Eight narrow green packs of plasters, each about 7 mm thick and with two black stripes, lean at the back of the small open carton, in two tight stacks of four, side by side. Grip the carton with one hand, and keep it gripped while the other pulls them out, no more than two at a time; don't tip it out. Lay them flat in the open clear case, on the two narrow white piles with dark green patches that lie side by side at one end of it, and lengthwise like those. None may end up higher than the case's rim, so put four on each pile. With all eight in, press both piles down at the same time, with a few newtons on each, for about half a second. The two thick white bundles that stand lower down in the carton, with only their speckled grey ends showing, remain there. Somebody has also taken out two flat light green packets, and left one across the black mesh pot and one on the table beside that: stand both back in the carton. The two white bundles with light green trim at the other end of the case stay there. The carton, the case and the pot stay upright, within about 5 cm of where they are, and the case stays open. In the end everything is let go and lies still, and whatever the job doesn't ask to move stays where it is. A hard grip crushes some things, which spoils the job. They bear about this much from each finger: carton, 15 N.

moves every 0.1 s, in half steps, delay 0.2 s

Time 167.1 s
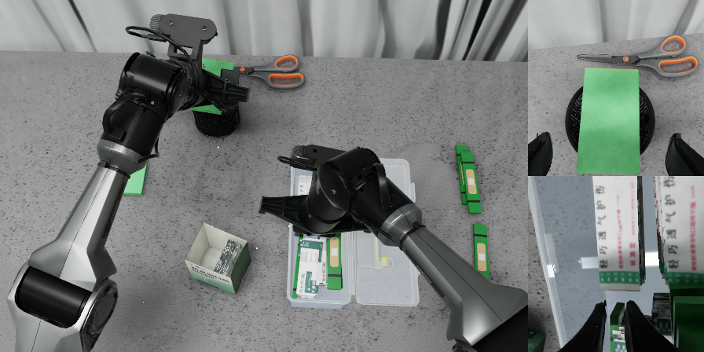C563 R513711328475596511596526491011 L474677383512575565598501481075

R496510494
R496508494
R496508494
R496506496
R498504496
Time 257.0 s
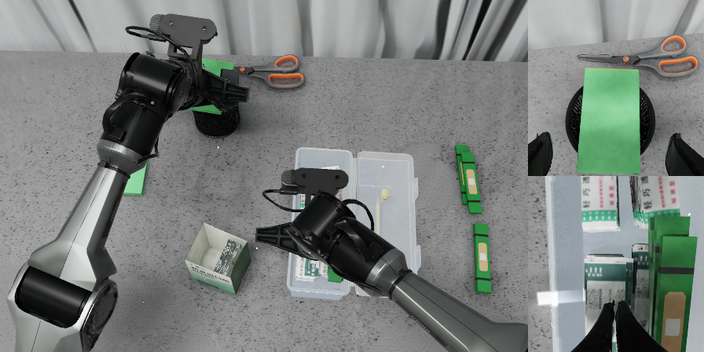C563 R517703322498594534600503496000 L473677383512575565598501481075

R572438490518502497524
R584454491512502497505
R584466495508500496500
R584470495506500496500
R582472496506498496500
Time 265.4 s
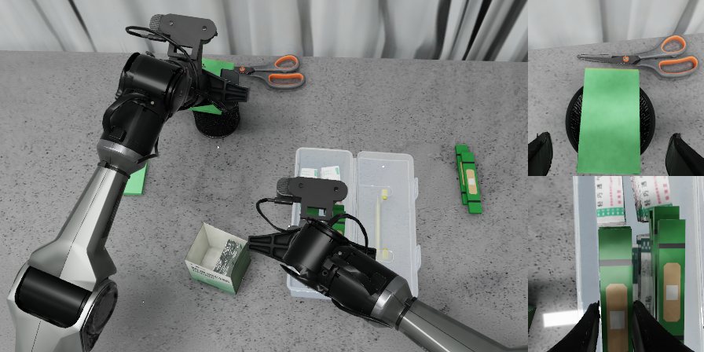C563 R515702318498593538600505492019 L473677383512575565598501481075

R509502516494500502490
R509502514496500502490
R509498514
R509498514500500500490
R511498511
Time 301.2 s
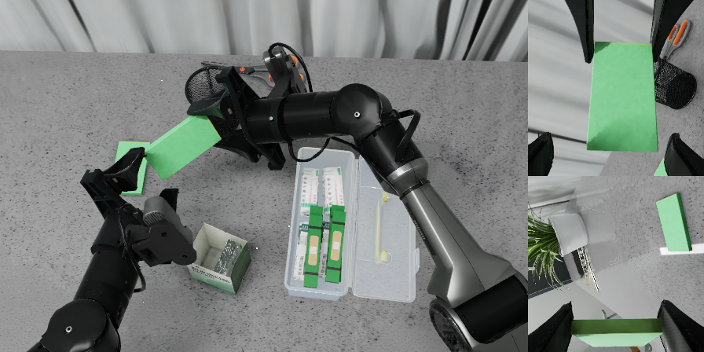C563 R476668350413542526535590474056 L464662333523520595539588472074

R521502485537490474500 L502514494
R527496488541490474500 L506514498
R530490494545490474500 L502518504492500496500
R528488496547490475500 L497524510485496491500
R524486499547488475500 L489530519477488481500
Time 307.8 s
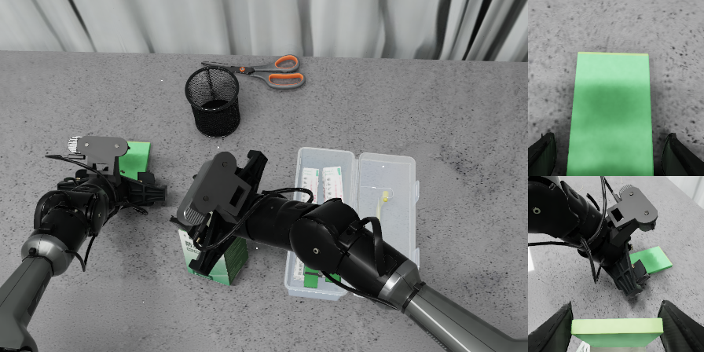C563 R472674329421549538539493592056 L437713360503574567600501494066

R503624448471488474500 L500500500500500500490
R505624450470488472500 L500488498500500500490
R505624450470488472500 L500478498500500500490
R507624452470488472514 L500448492500500500495
R507622454470488472513 L499420490502500500495
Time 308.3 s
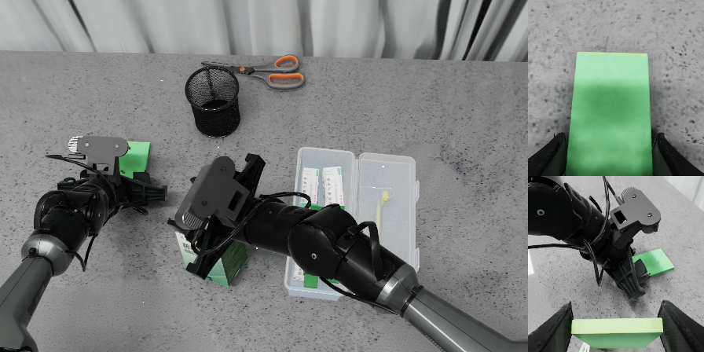C563 R471674328421548538539493592056 L437713360503575566600501494055

R506608458475488475508 L500428492504500498495
R501520478494494494500 L500434494504500498505
R500500500500500500500 L500500500500500500500
R500500500500500500500 L500500500
R498492502
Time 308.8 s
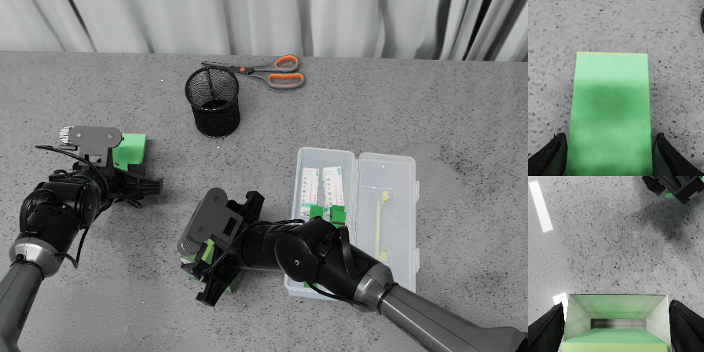C563 R473698321430567523535504594068 L437704359504575567600501494055

R498482502 L498494500
R498470502504500506500 L498494500
R498464504506500506500 L498494500
R498464502506500506500 L498494500
R496464502506500508508 L498484500
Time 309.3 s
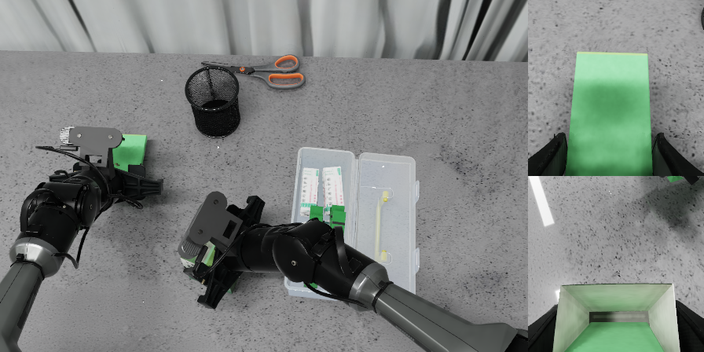C563 R473702321431569522535505593068 L437705359504575566600501494055

R496464502506500508508 L498472498
R496464504506500506505 L498460498
R496464502504500506500 L496452496504498500500
R498458502 L496462498
R500452500 L498476498
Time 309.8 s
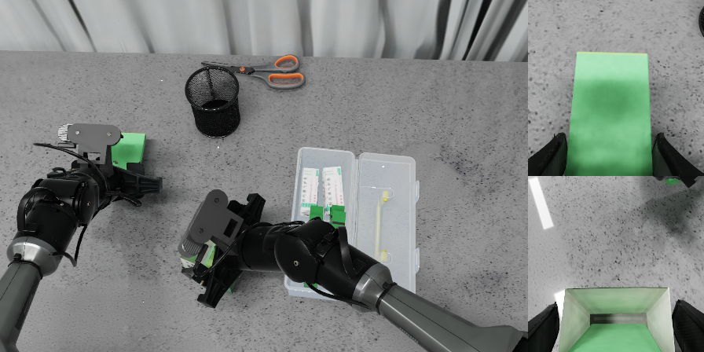C563 R473699321430568523535504594075 L437702358503575566600501494055

R502440498 L498486500
R502432496500502500500 L498488500
R510442491490508503500 L498488500
R515454487482514505500 L498488500
R523468487474522509500 L498490500
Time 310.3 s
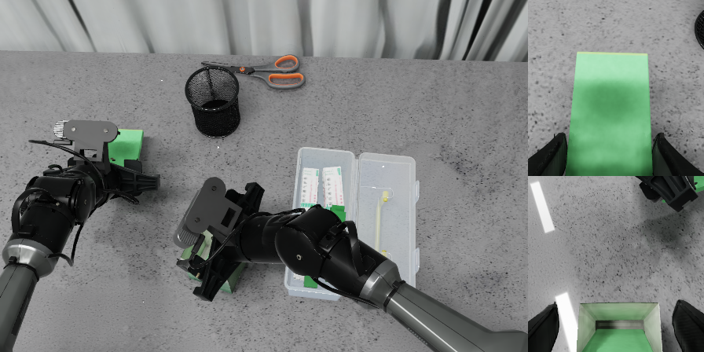C563 R474688321430567523536505593075 L437699358503575566600501494055

R529474488469526512500 L500492500
R534474496467530514500 L505488488502504506500
R538478502465532516500 L513480477505508510500
R532480504463532516500 L524468457511516519500
R528482506463532516500 L531464442511522525500
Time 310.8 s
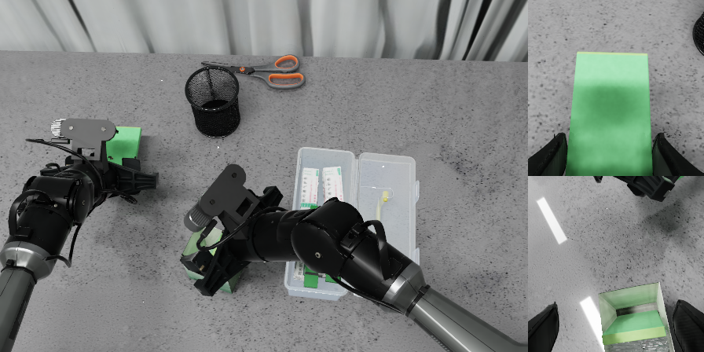C563 R479681317429567523550525583075 L437695357502573569600503493055

R518488505471522512500 L523476453509518522500
R512486507471522514500 L522476455511518525500
R511480511469524516500 L521474451514520529500
R509474516465528518500 L525470447516524535500
R507470520463530520500 L523468449518524537500
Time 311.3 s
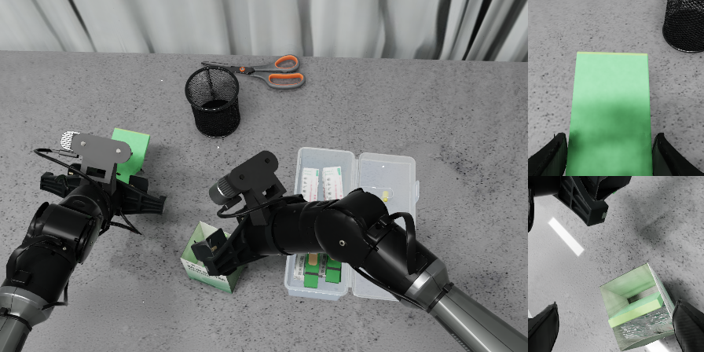C563 R483679317428566522560543567075 L443687348501566575597518483055

R503470520461530520500 L522474455520524539500
R499474522459530520500 L520480461520524541500
R495478524459528520500 L518484467522524541500
R492484529457526520500 L516486471522522541500
R488484531457526520500 L517490477524520541500
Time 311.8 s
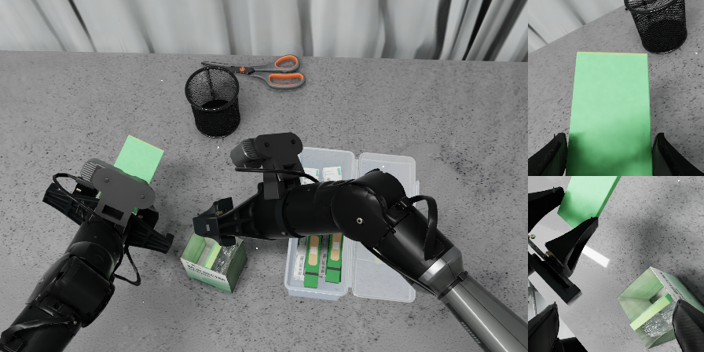C563 R484672320424562523565565539075 L450676336503551586585544471055

R484482531455526520500 L517492479526520543500
R482480533455524520500 L517496483528520545500
R480478533455522520500 L517496485528518545500
R478478533455522522500 L515498487528516543500
R478480531457520520500 L511498489528514539500
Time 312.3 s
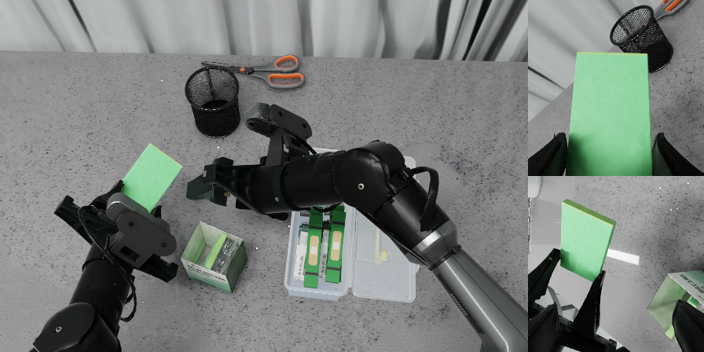C563 R481667325421558521560579507075 L457671330511535593568566468055

R483484523469514516500 L502500498522506531500
R487484519477510513500 L496502502515500525500
R491482517481508511500 L492502506511496521500
R493480516483506511500 L488504507509494522500
R495482514485506511500 L486506509507494522500
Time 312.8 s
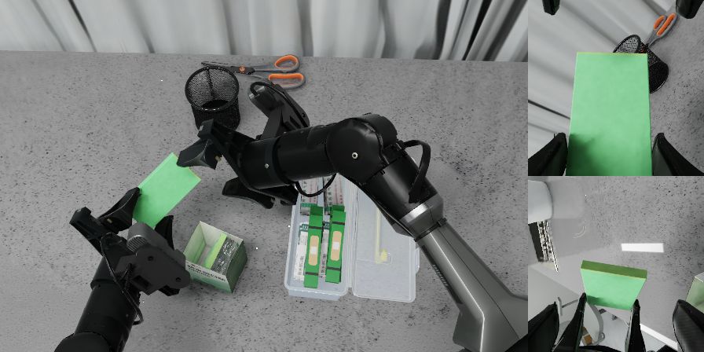C563 R478664330419555519553583485075 L462669326519524595557576469055

R497486510488504509500 L484508509507492520500
R498486508490502509500 L484508509505492520500
R500484508492502506500 L485508511505492520500
R503482510494502506500 L483508511505490518500
R500484506494500506500 L483508511505490518500
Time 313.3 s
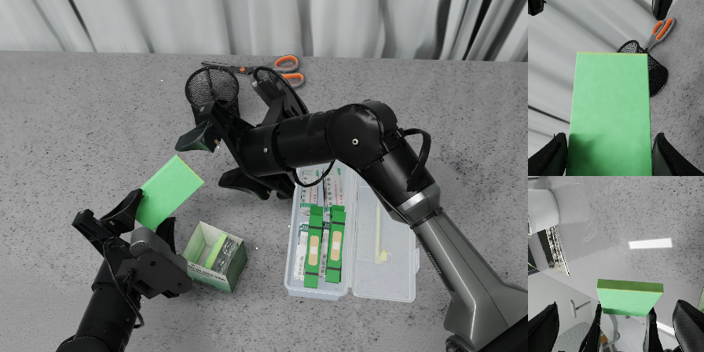C563 R477661332418554519550584478075 L462669326520523595555578469055

R500490504 L483508511505490518500
R500494502 L485510511503492516500
R498494500 L490510509501494512500
R498494500 L494506506500496506500
R498494500 L494502504
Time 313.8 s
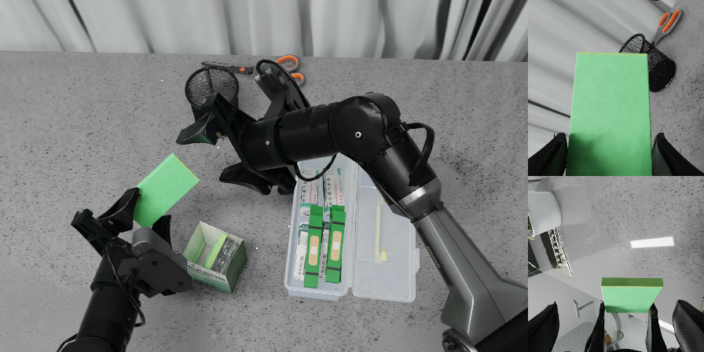C563 R478660333418554519550583476075 L461670327516523596551581472055

R498494500 L496500502
R498496500
hold
hold
hold
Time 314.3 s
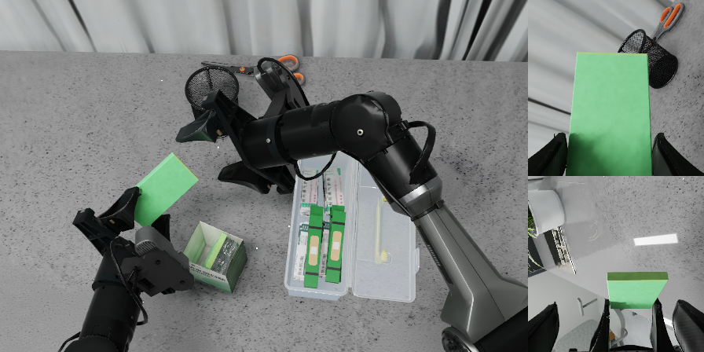C563 R477659333417553518548584475075 L460670327515523596550582473055

hold
R500504500
R498508500
R496518500500502498500
R496524502
R496520500
R494514498
